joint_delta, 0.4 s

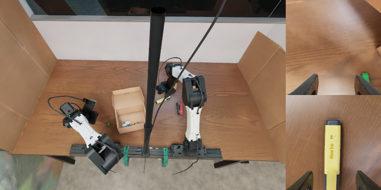R joints 14 125 95 -66 -14 -106, 371 -124 64, -14 22 -97, 89 46 -3, 46. L joints 46 51 31 -50 35 57, 185 317 129, 62 -17 -77, -26 -96 1, 39. Camera -198 18 945, 54 1 -84, 2 -100 1

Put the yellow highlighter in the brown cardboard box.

R499500494503504503499 L500500500500500500499
